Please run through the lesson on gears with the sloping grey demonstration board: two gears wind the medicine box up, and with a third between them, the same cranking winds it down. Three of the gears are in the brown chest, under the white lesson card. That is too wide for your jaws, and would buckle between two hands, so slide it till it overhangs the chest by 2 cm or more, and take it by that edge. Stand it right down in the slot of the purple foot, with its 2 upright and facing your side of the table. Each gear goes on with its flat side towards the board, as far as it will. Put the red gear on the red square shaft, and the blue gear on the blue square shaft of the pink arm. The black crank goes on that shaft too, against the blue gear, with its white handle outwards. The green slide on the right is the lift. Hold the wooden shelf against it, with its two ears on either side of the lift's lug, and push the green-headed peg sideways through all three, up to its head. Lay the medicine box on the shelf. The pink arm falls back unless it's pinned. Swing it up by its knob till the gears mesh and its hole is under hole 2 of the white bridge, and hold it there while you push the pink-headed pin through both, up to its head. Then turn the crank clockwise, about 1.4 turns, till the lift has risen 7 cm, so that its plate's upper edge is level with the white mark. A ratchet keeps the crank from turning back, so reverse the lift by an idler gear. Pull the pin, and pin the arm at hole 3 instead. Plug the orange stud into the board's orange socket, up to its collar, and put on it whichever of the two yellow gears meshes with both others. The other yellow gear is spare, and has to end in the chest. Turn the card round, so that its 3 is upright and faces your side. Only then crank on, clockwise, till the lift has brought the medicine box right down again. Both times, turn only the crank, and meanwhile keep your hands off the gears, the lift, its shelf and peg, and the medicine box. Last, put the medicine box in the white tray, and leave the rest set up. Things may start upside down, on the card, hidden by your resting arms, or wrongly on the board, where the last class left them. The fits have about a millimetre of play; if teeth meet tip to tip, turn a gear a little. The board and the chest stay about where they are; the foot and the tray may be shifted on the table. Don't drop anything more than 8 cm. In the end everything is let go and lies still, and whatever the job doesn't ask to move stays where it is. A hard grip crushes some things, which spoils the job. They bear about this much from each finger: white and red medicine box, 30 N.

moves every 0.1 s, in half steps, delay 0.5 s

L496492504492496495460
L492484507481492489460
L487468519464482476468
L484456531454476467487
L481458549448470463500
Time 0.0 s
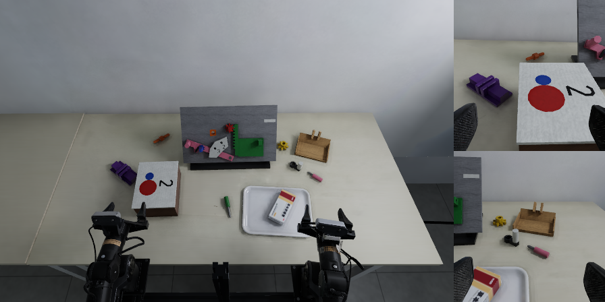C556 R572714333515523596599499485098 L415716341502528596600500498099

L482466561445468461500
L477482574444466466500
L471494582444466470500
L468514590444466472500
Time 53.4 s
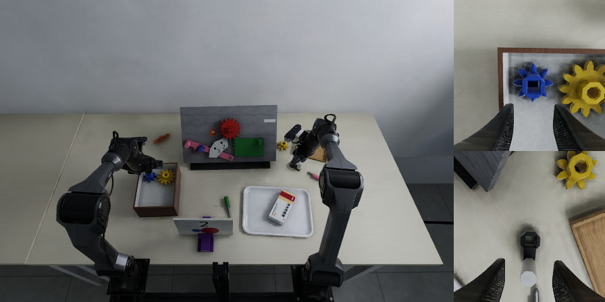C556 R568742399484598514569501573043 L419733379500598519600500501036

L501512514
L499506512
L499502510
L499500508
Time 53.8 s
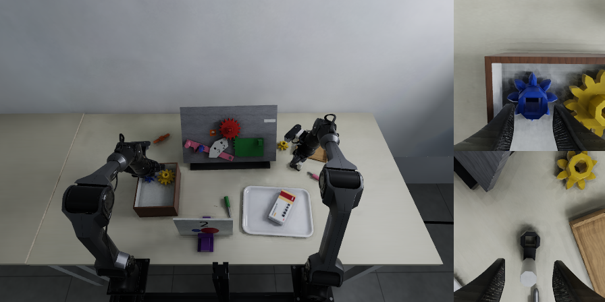C556 R568742399484598514569501573043 L419742381500598518600500501036

L499500508
L499502508
L499500508
L498500504
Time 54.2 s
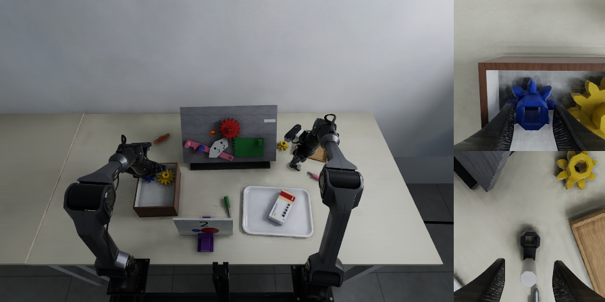C556 R568742399484598514569501573043 L419744382500598519600500501036

hold
hold
hold
L500500500500500500465
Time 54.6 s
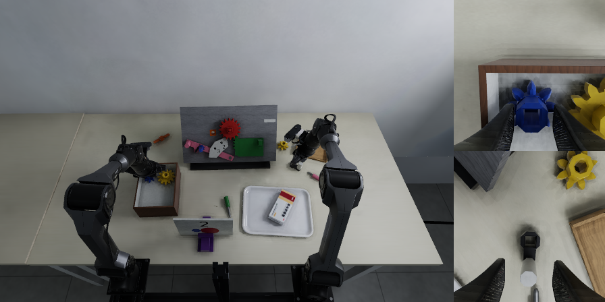C556 R568742399484598514569501573043 L419744382500598520600500501036

L500500500500500500465
L500500500500500500477
L500500500500500500477
L500500500500500500477
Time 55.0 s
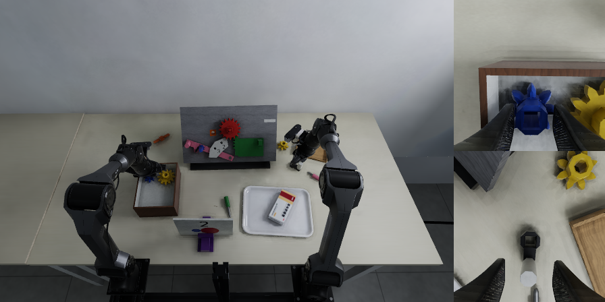C556 R568742399484598514569501573043 L419744383500598521600500502036

L500490500
L500478498
L500446498500504502490
L500416498500506504490
L514408503503528514490
L530420504504548524490
L549446507505580540490
L561464510507598548490
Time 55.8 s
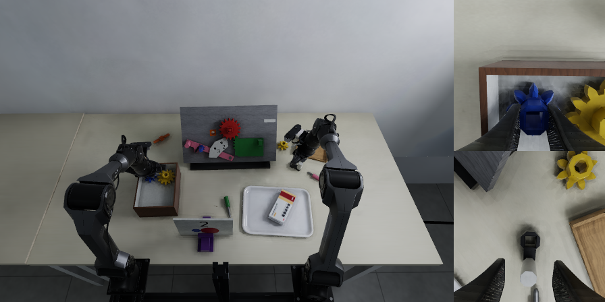C556 R568742399484598514569501573043 L419744383500598520600500502025

L565472512507608554490
L567472514508612556490
L567474518510612557490
L569476518510614557490
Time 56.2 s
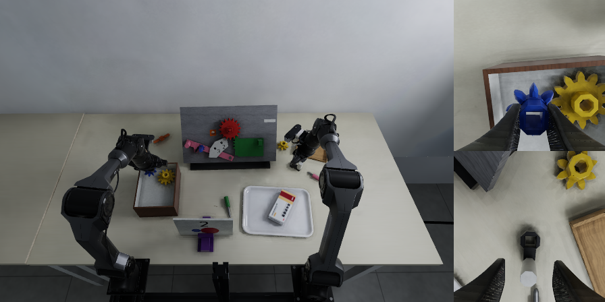C556 R568742399484598514569501573043 L423733384497598521599506486025

L569478520510614555490
L572478521510614555490
L574480521510614555490
L575482519510614557490
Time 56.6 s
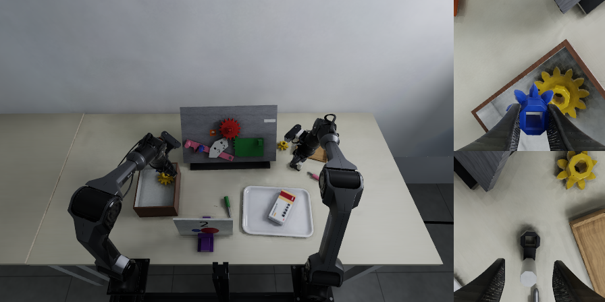C556 R568742399484598514569501573043 L435730384486594530569531435025

L575482517510614557490
L575482517510614557490
L575484515510614557490
L575484515510614557490
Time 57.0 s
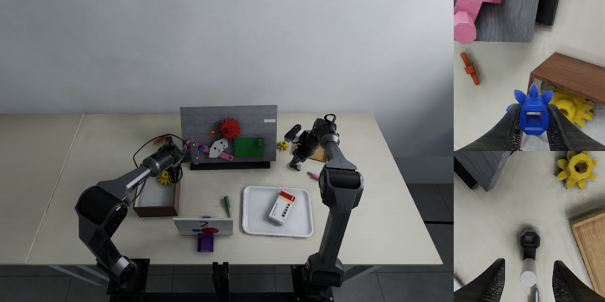C556 R568742399484598514569501573043 L446727386483588544506546411025

L564492524509598550490
L554498531509582540490
L534502536508550524490
L520506533505526514490
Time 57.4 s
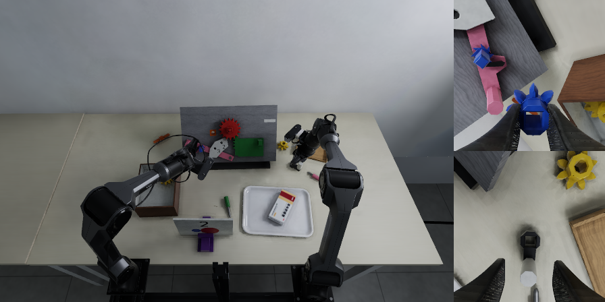C556 R568742399484598514569501573043 L458725389491582556441541430025

L508502524504510506490
L503496516
L501490510
L501488510
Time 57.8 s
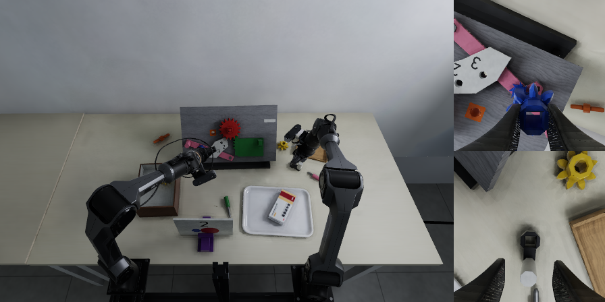C556 R568742399484598514569501573043 L468726392502580561406522474025

L501488510
L501488508
L499490508
L498494504
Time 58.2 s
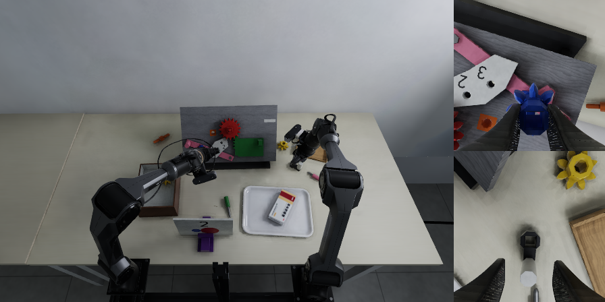C556 R568742399484598514569501573043 L470728394504579561404519481025

L498496502
hold
hold
hold
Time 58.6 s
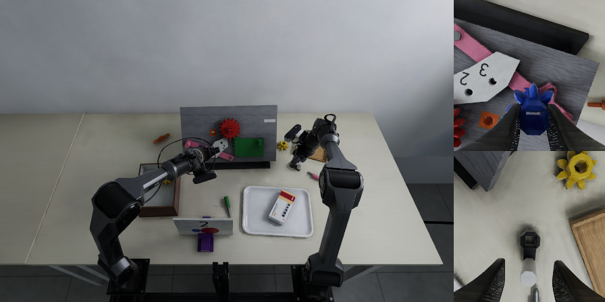C556 R568742399484598514569501573043 L470727395504579561404520481025

L500500502
L500502504500498500490
L498504506
L496508506
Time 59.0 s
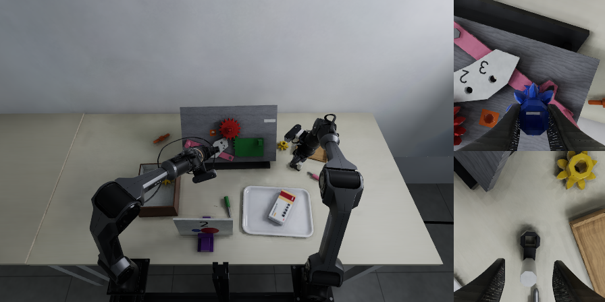C556 R568742399484598514569501573043 L470727395504579562404519481025

L496510506
L498510506
L500508506
L500508506
L502506504
L502504502
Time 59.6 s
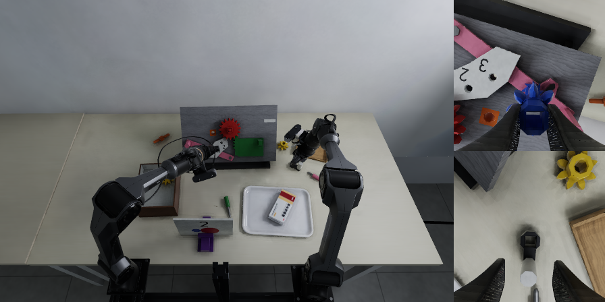C556 R568742399484598514569501573043 L470727396504578562404519481025

L502504500
L502504500
L502504500
L502504500
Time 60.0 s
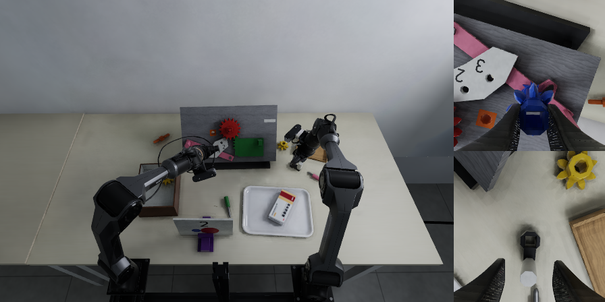C556 R568742399484598514569501573043 L469728397503578562404519481025

hold
hold
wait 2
L500502502
L500504504
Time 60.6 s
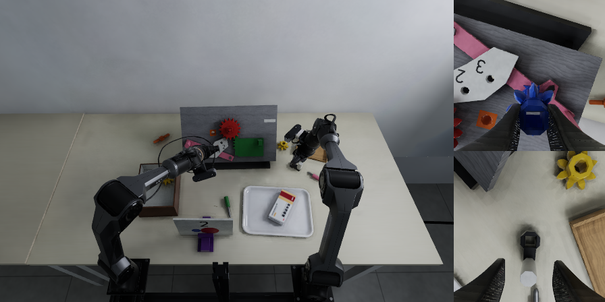C556 R568742399484598514569501573043 L469728397503578562404519481025

L499508510502500502490
L499510516
L499514522
L500518526
L500520528
L498520528
L500518526
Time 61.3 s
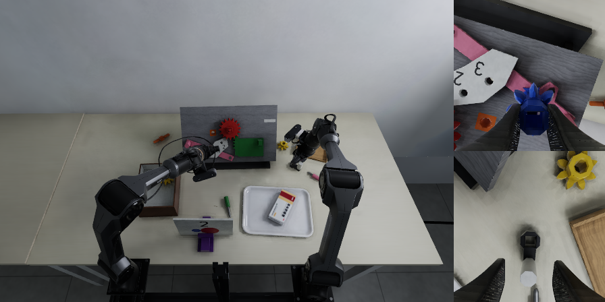C556 R568742399484598514569501573043 L470729398503578562404519481025

L500516524
L499512516
L499508512
L500502506
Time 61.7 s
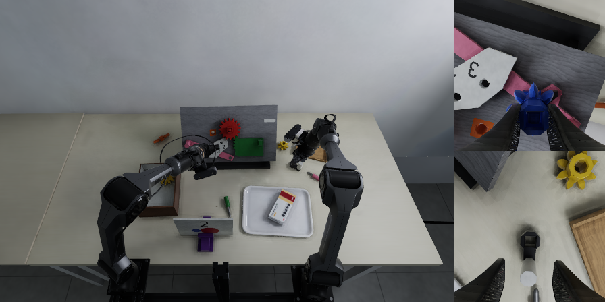C556 R568742399484598514569501573043 L469732402503578562404519481025

hold
L498502504
L498502504
hold
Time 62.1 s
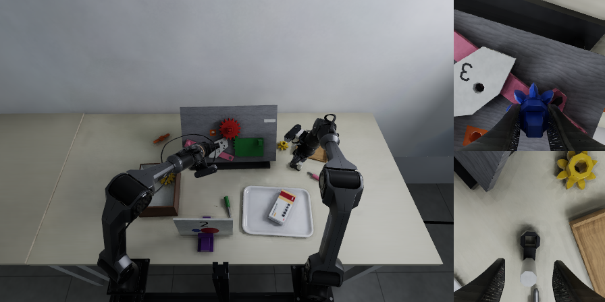C556 R568742399484598514569501573043 L469735405503578562404519481025

hold
L498504502
L498504500
L498504500
L498504500
L498504500
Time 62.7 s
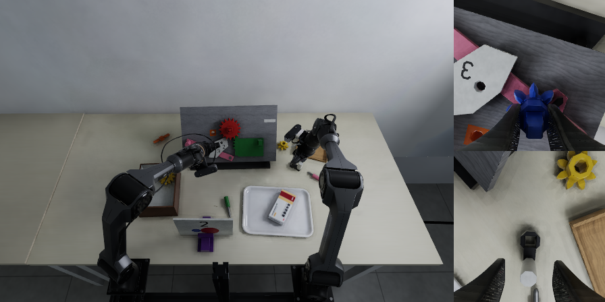C556 R568742399484598514569501573043 L470735405503578563404519481025

L498504500
L498504500
L498504500498500500524
L498504500498500500524
L498504500500500500519
L502496496
L502494494
L502494494
L502496494
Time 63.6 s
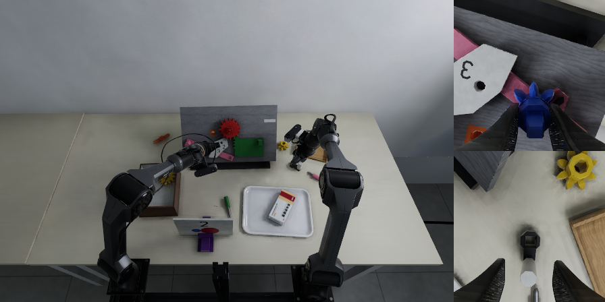C556 R568742399484598514569501573043 L469735406503578563403518482037

R496514502 L501486486
R492528505 L501478480
R488554507 L492458464498494498500
R487576509 L485442453496488494500
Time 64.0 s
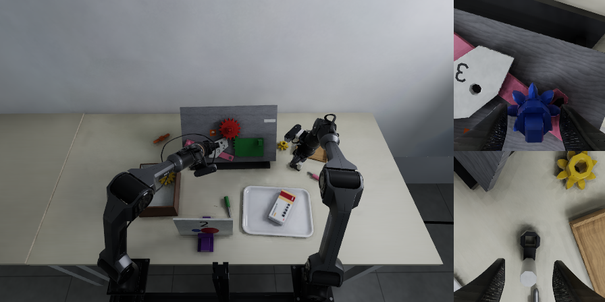C556 R568742399484598514569501573043 L469736406503578563403518482047

R487582509 L454440447489462479500
R485576509 L431448448484440465500
R484554507 L411462452479420451500
R484536505 L395468459476408443500
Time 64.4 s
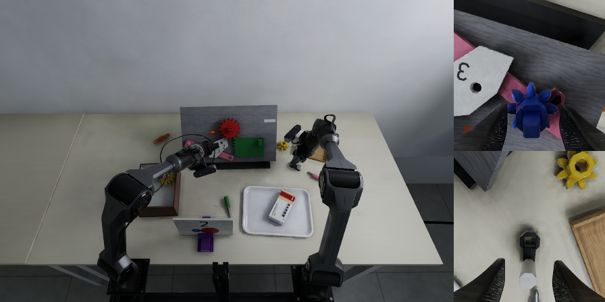C556 R568744399485598514569501573043 L469735405503578563404519481047

R486518503 L391472459478402437500
R488510501 L395472459482402435500
R490506499 L397470459486402433500
R490506499 L399470460488402431500
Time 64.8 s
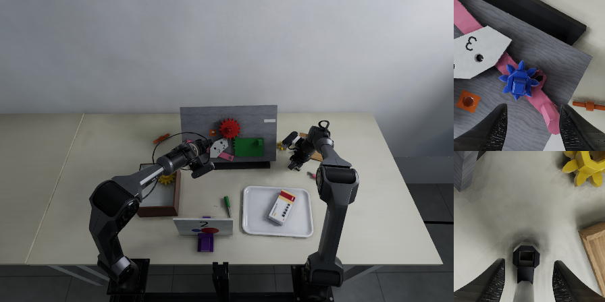C556 R567756401486598513569501572043 L463725397501580560413530462047

R490506499 L399468462491404428500
R492506499 L399468462493404428500
R494504498 L399466462499406428500
L399466462503408426500
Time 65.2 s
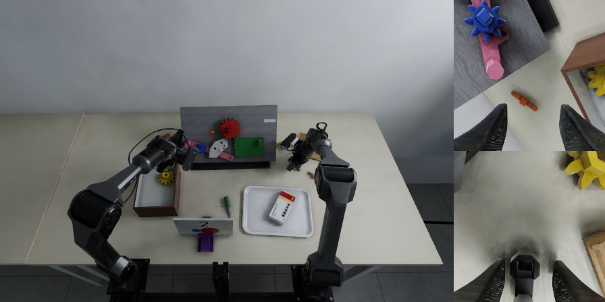C556 R567759401486598513569500572043 L445720392499586551458546421047

L399464464507410425500
L400462468511410423500
L402458470517412425500
L404458470521416424500
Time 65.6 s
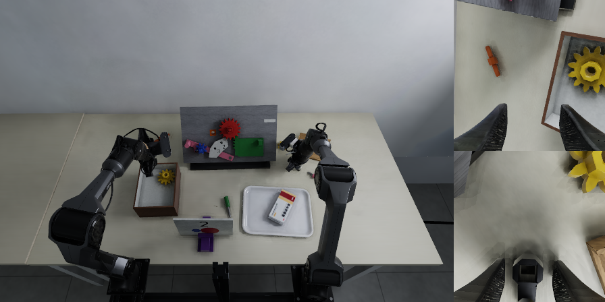C556 R566759401485598513569501572043 L427714387504587549524547415047

L426466477520434439500
L445472482517450453500
L475480492510474473500
L496488496505490486500
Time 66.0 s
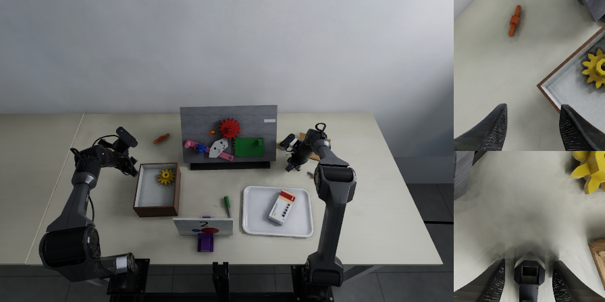C556 R566759401485598513569501572043 L408709381510582556579528445047

L506492498504500494500
L508494499
L508494499
L508494499
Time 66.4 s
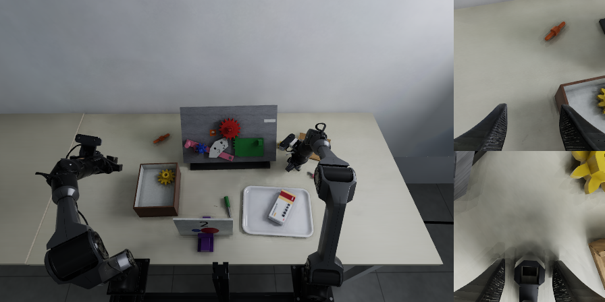C556 R566759401485598513569501572043 L394704378509573568598504482047

L506494500
L504496500
hold
hold
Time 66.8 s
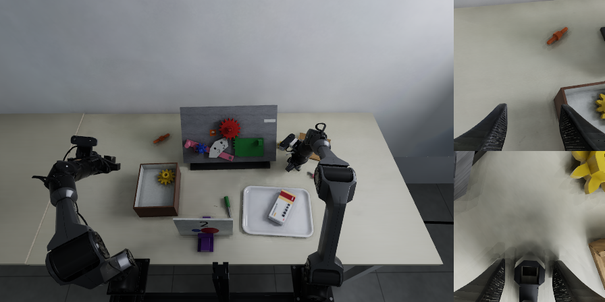C556 R566759401485598513569501572043 L394704377510571569599501485047

hold
hold
R500500500502500500460
R500500500502502500460
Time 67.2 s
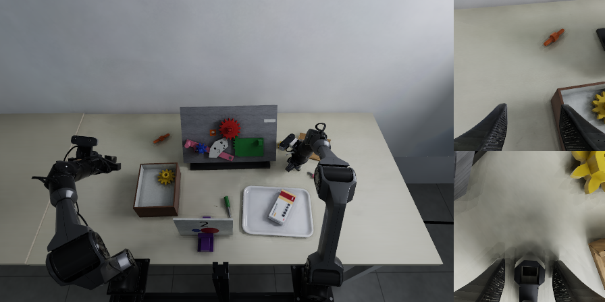C556 R566759401485598513569501572043 L395703377511571570599500484047

R500500502502500500471
R500498502500500500476
R500498502500500500476
R500498502500500500476
R500488502
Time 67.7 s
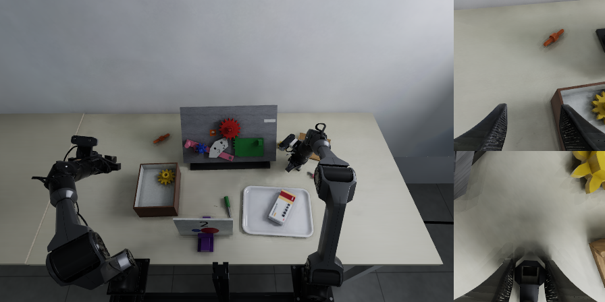C556 R566760401485598513569501572024 L395703377511571570599500484047

R500478500
R488450499504498498490
R476424500508494497490
R438408498517482491490
R407408494525472486490
R379418488531462480490
R367426491535460480490
R363430493537460480490
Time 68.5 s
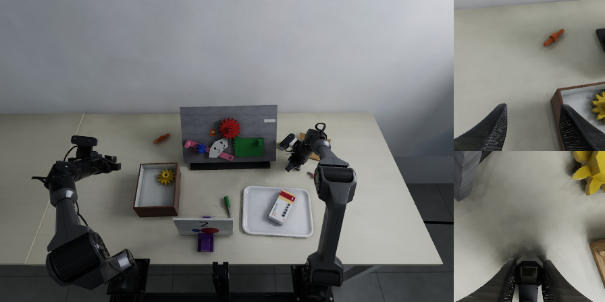C556 R565757401485598514569500573024 L395703377511571570599500484047

R365432493539460479490
R365436495539460479490
R363438495541460479490
R359442495541458479490
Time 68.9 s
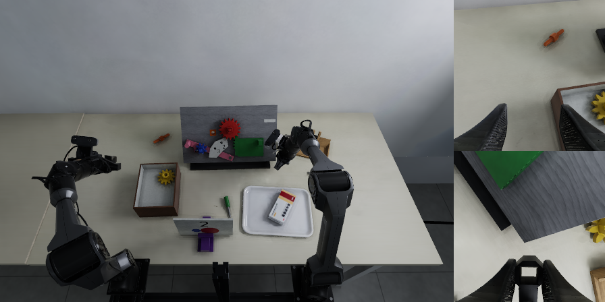C556 R548744399488596524555486582024 L395703377511571570599500484047

R357446493541458479490
R353448495543456479490
R350448500545456481490
R348458502543456481490
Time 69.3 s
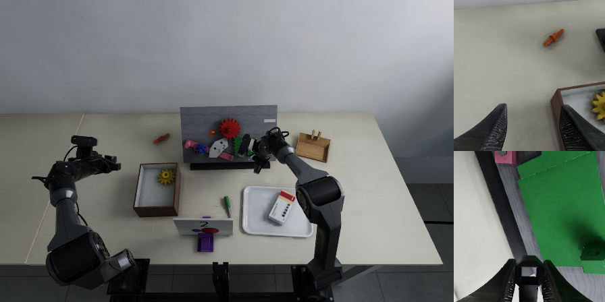C556 R524735397490591540531465589024 L395703377511571570599500484047

R348466500541458481490
R372482510535464484490
R395492519531470488490
R442502532522484493490
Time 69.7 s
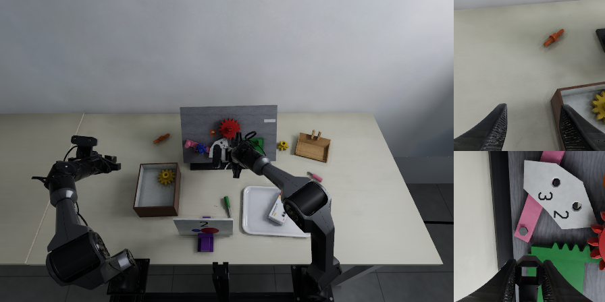C556 R499728394488583555502445583024 L395703377511571570599500484047

R478504539512494497490
R498498532508500499490
R502490524
R503486516
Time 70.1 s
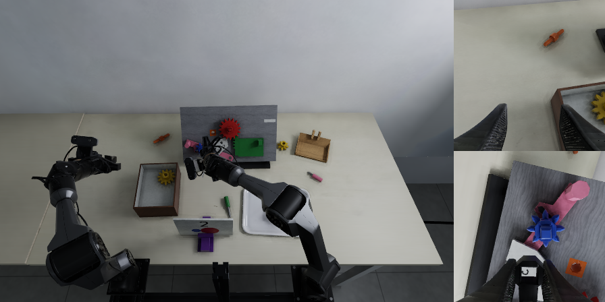C556 R475726393481572566477431568024 L395703377511571570599500484047

R501484514
R501484514
R501486514
R501488512
